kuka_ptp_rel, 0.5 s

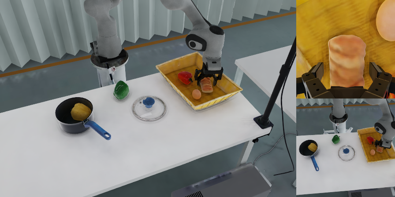R joints 29 38 6 -105 -6 143 16, 536 359 38, 0 0 -100, -39 -92 0, 74. Camera 1455 -422 1050, -65 31 -69, 43 90 0

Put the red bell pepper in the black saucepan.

PTP_REL {A1 -2.63, A2 -10.70, A3 2.43, A4 -6.81, A5 0.47, A6 -4.20, A7 -8.25}
GRIP(85.0)
